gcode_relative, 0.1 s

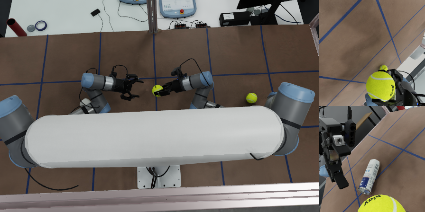R 402 -18 240, 1 88 -47, 70 -34 -62, 67. L 396 72 289, -1 -88 -47, 70 -34 62, 87. Camera -172 -24 1587, 34 0 -94, -5 -100 -2

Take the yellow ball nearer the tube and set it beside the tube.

T1 G91 G1 X0.1 Y-0.4 Z0.2 A0.0 B0.0 C0.0 S27.9
T2 G91 G1 X-0.3 Y0.6 Z0.3 A0.0 B0.0 C0.0 S87.3
